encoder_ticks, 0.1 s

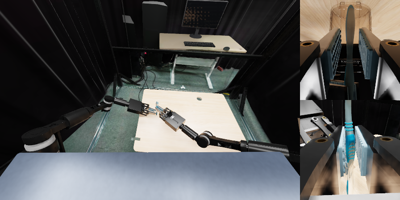R joints -56 45 -88 77 -34 -28, 542 -60 126, 74 66 -13, 66 -75 4, 10. L joints 34 88 -19 25 -63 114, 552 -31 62, -3 -90 -43, 100 -3 -1, 20. Torso joints 162. Base. Camera 108 1 746, 64 0 -77, 0 -100 0
1407,2558,1047,2922,1658,1732,10,2429,3046,1832,2335,1337,3345,20,162,0,0,2048

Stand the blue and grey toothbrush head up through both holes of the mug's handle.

1405,2562,1054,2918,1656,1736,4,2429,3046,1832,2335,1337,3345,14,162,0,0,2048
